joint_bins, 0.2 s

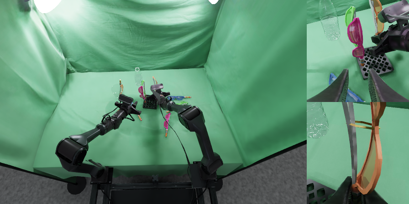R joints 31 131 -83 68 -17 -56, 521 -36 48, 79 18 -58, 22 -97 0, 6. L joints -29 87 -40 -12 -17 9, 368 106 164, 80 -37 -47, -43 -90 -1, 28. Camera -170 -18 1026, 53 0 -85, -2 -100 -2

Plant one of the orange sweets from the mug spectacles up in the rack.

128 129 130 117 124 140 0 128 128 128 128 128 128 72
